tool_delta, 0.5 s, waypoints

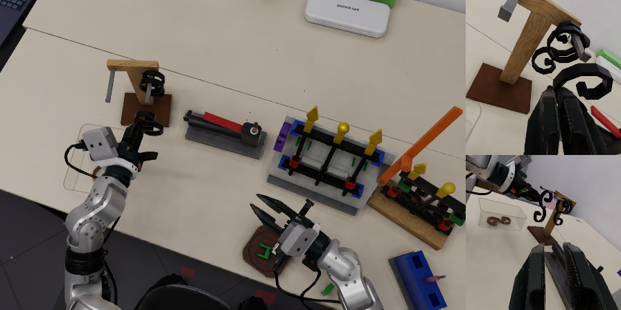R 45 747 194, -80 -5 60, 56 -42 72, 16. L -185 776 357, 17 22 96, 87 -50 -4, 3. Camera 922, 0 93 36, 100 0 0

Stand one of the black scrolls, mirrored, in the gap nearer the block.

R526487501530508501499 L474569454461510543497
